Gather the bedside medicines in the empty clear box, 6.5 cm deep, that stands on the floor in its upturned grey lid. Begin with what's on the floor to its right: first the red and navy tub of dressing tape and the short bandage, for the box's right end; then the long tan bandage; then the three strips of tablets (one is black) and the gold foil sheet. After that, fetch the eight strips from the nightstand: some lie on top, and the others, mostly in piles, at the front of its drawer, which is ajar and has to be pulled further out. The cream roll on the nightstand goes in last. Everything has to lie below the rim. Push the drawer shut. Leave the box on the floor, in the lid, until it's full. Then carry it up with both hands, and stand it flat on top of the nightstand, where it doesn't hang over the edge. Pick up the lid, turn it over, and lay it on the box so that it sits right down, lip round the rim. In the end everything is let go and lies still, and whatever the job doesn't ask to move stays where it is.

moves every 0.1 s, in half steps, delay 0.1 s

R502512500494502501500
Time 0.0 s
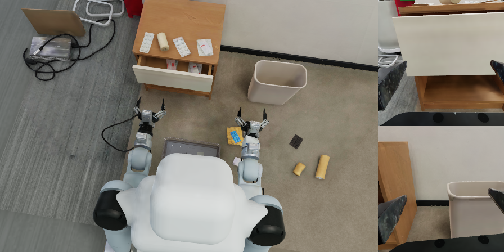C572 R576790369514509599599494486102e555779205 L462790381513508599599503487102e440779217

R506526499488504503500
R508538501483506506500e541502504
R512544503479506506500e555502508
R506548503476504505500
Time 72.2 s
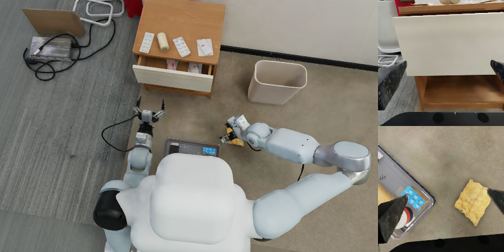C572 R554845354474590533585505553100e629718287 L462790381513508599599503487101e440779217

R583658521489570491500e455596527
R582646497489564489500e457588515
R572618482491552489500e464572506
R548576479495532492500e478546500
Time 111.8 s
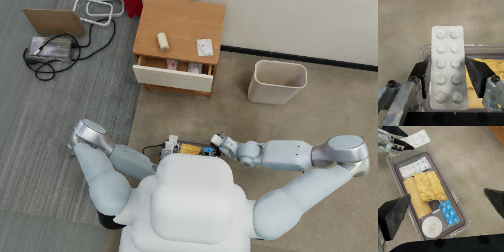C572 R526830333451580535552495585094e629709290 L482855338511575566599500484043e405748316

L495568489
L495566494
L498566500
L496566498e506544459
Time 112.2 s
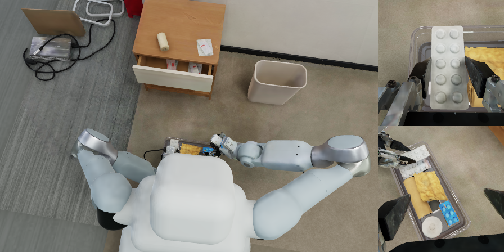C572 R526830333451580535552495585094e629709290 L482868337510575565599500484043e406756310

L496550498e499538456
L493538495
L496520498500498500514
L502510498500498500507
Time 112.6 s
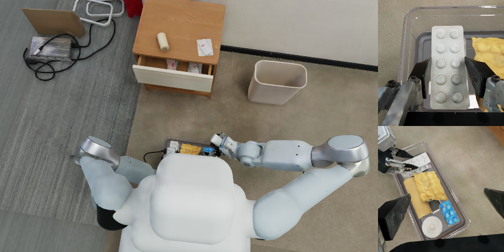C572 R526830333451580535552495585094e629709290 L481876337510575566599500485044e407761305

L502502496498498500505
L502500496e490508481
L500458480e467494477
L494420462
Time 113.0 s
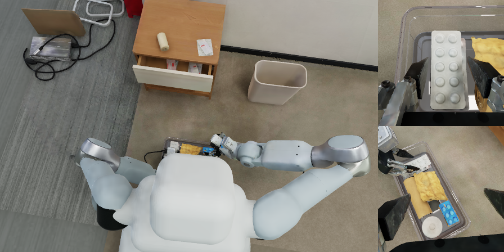C572 R526830333451580535552495585094e629709290 L481873336508575566599501486050e405760304

L502396468
L511388487
L510428499e469480491
L510472501e484496486
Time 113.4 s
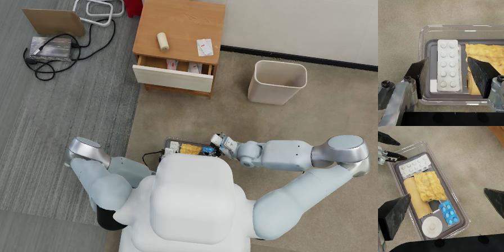C572 R526830333451580535552495585094e629709290 L481855332509575565599501485050e398755303

hold
hold
hold
L500478514
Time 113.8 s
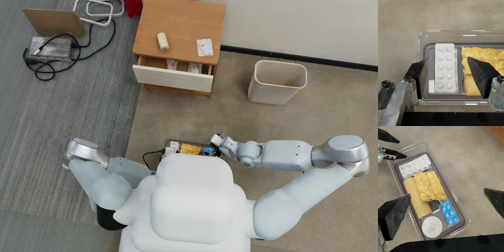C572 R526830333451580535552495585094e629709290 L481855332509575565599500486050e396754303

L501456530498502500500
L506426558496500500507
L510408571494500501507
L513394581496500498505e473452513
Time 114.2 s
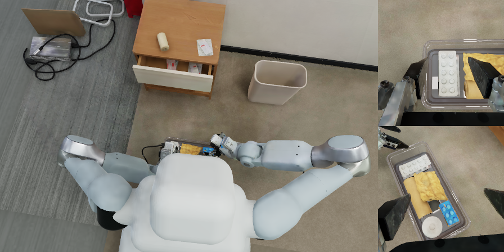C572 R526830333451580535552495585094e629709290 L480847338508579561599501485053e393749305

L511392583498500498500e473454509
L511394581496500498510
L511392583496500498510
L509388585498500498508
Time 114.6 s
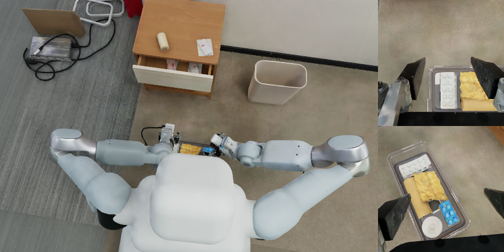C572 R526830333451580535552495585094e629709290 L482826353508583556599501485064e389738309

L509390585498500500500
L507390586498500500511
L508390588498500500510e505462526
L504392588498498500508e509462527
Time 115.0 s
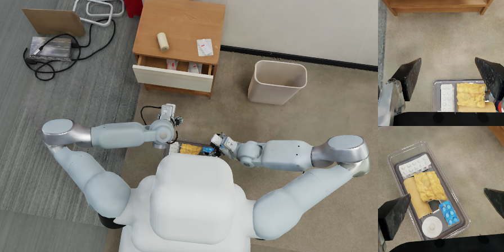C572 R526830333451580535552495585094e629709290 L483806367508586551599501484074e389729314

L506394588498498500500
L506392588498498500516
L505392586496498500515
L505408580498498500510
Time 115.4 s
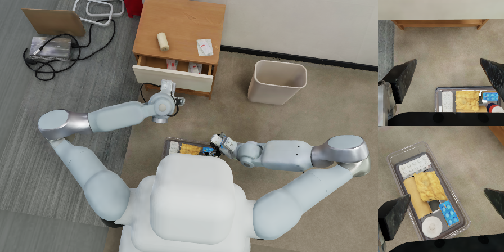C572 R526830333451580535552495585094e629709290 L484787381507588546599500485089e392721320

L502424576498498500500e522434534
L501450566e519434528
L498460569
L499480561
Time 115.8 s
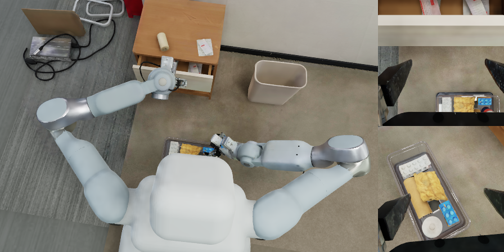C572 R526830333451580535552495585094e629709290 L485776394507589545599500485090e396711326

L501488560e520466520
L500494558e520460518
L496496551
L496500541
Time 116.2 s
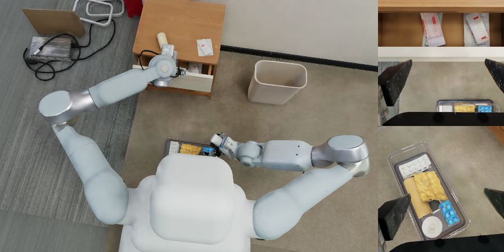C572 R526830333451580535552495585094e629709290 L486775405507589545599500485090e400706329

L501500524
L500498520e511470509
L502498520e511464509
L497496525
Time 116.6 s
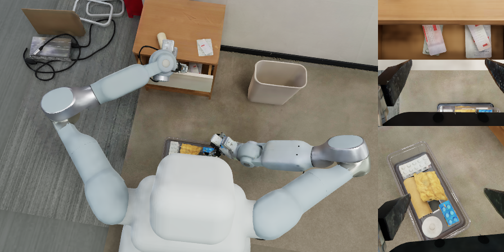C572 R526830333451580535552495585094e629709290 L486776409507589545599500485090e402704330

L498500520
L500500518
L500498518e511480507
L500500516e511476507
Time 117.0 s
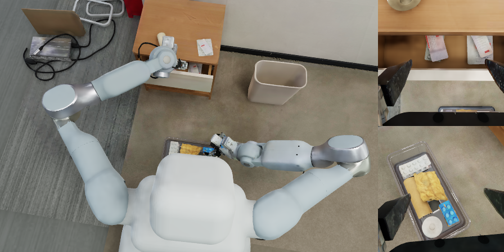C572 R526830333451580535552495585094e629709290 L486776412507589545599500485090e403701331

L497496512
L499498506
L502498504
L502498504
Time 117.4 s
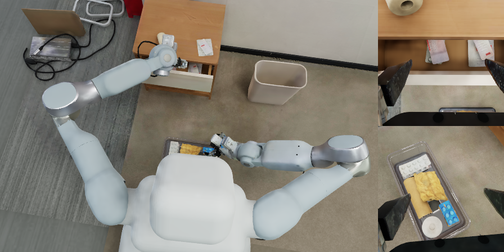C572 R526830333451580535552495585094e629709290 L486776413506589545599500486090e404699332

L502496502
hold
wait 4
R510494503502508504500 L500512504
R521488504505514509500 L501524510
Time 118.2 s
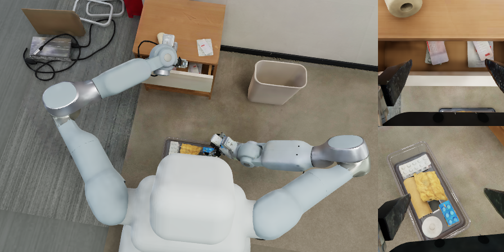C572 R527829334451579536554495584094e630709288 L486776414506589546599500486090e405699332

R530484501508520513483 L501544512
R538480500510526515483 L502554514498502500500
R542478501512528517477 L498550500e509500505
R544478499512528517486 L495542489e502494500
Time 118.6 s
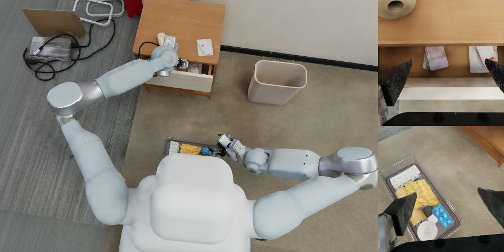C572 R534824336450570551568495573075e635710278 L487784416507589545599500485090e406701333

R546478499512530517480 L494520481
R546478499512530517486 L497506474
R546478499514528515480 L494500460
R546478501515528512486 L493500451
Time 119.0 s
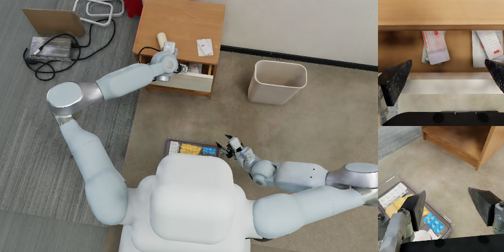C572 R544819338455558568582497557053e638711267 L485786412507588546599500485090e404700332

R544480499515528512480 L493506436
R544480499515530512486 L493508432
R542482499513528511480 L493508434
R534486500511522509487 L494508444
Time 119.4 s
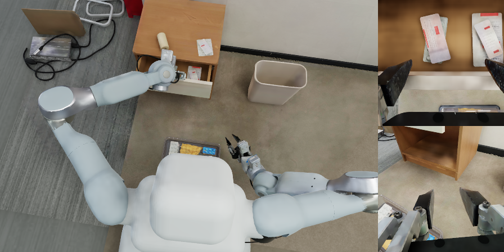C572 R553813339467546583593499538030e639714263 L484785402507588546599500485090e399700328

R528488501511516507492 L497510452
R516494500506510503500 L498508468
R506500499 L499508472
Re502504486 L497508474
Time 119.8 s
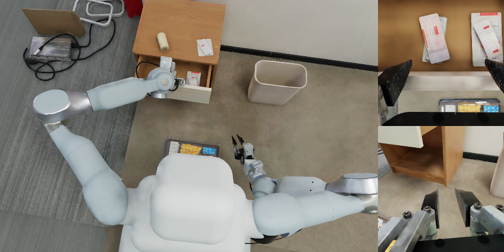C572 R557812339473541587595500530023e639716262 L483786396507588546599500485090e396700326

Re502504484 L495508474
L495508474
L495508474
L497508476
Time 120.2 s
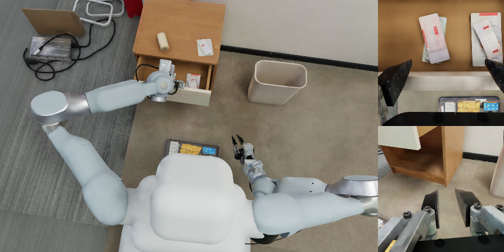C572 R557812339472541587595500530023e639716261 L483785393507588546599500485090e395700325

L497508476
L498508482
L498508486
L497508490
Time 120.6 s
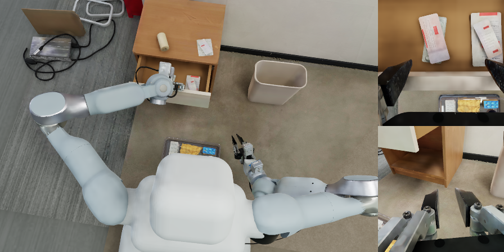C572 R557812339472540587595500530023e639716261 L482786391507588546599500485090e394700325

L497508490
L499508492
L499508492
L499506492
L499506494
L499506494
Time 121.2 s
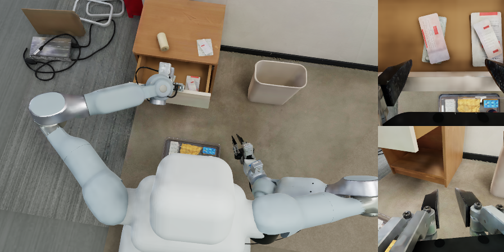C572 R557812339472541587595500530023e639716261 L482786391507589546599500485090e394700325

L500504496
L500504498
hold
hold
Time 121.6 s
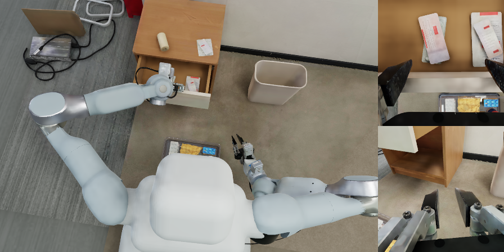C572 R557812339472541587595500530023e639716261 L482786390507589545599500485090e394700325

hold
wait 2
L499500512496496500500
L501500524492492501500
L498510538490488501489
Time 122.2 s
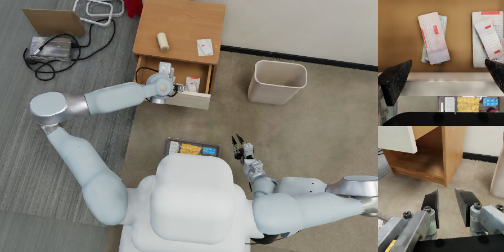C572 R557812339472541587595500530023e639716261 L482788391506591542599500487090e396700326

L491516549488484501489
L483524550486482502480
L481526550488482501486
L488512536494488501491
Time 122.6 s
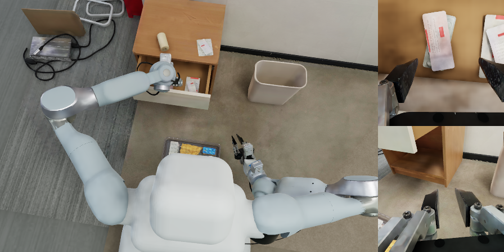C572 R557812339472541587595500530023e639716261 L480794397501595532600500497070e402702330

L491514529498492500500
L495518525498494500500e513524509
L496524523496494500500e515528508
L500510518
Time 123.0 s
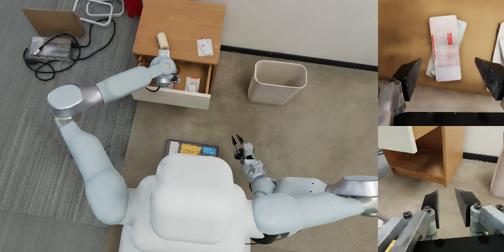C572 R557812339472541587595500530023e639716261 L478800401499596528600501502069e404705332

L502504518
L504504516
L504506514
L501506512
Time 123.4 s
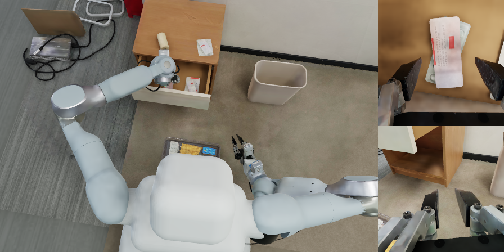C572 R557812339472541587595500530023e639716261 L478802402499596528600500502069e406707332

L501506512
L503506512
L503506512
L501500512e502512500
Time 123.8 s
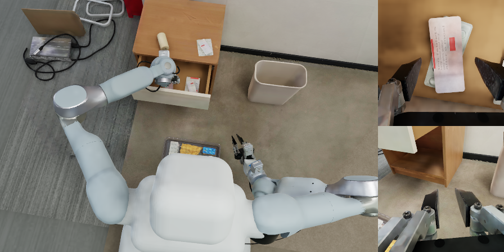C572 R557812339472541587595500530023e639716261 L478805403499596528600500502069e406708333

L501494510e500510500
L503490510
L501488510
L501490510
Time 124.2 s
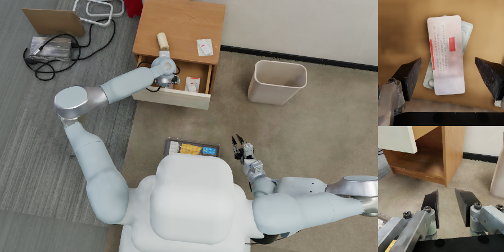C572 R557812339472541587595500530023e639716261 L478806403499596527600500502069e406710333

L501490510
L501492508
L501494506
L500494504
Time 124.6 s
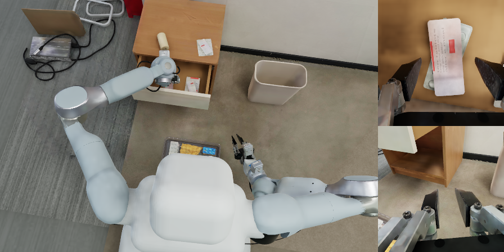C572 R557812339472541587595500530023e639716261 L478805403499596528600500502069e406710333

L500496504
hold
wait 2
L500516504502502500500
L499536510504504502500
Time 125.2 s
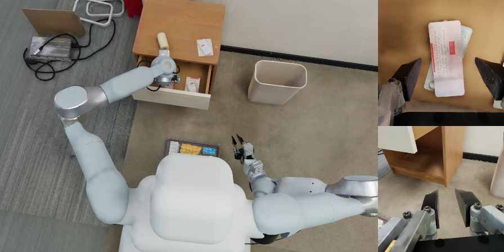C572 R557812339472541587595500530023e639716261 L478805405499595530600500502069e407710333

L498538500
L497526494
L500512498
L500512498
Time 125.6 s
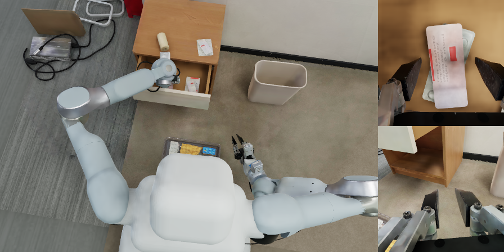C572 R557812339472541587595500530023e639716261 L478809406499595531600501501069e407712333

L500514498
L498516498
L498516496
L500516496
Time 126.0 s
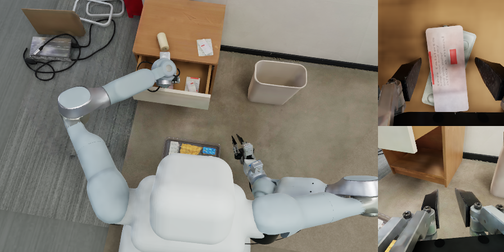C572 R557812339472541587595500530023e639716261 L478810407499595531600501501069e408712333

L500514498498502500487
L500514496498502500487
L495510492498500500478
L491510491496500502484
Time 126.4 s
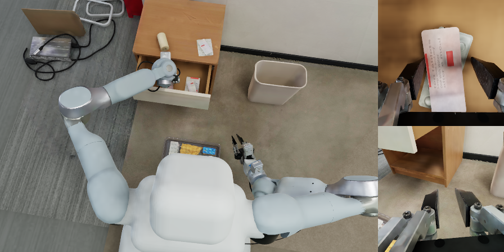C572 R557812339472541587595500530023e639716261 L479810407500595531600500500054e408712333

L491510491496500502476
L491510491498500502482
L491486493498500502483
L493460495498500502483
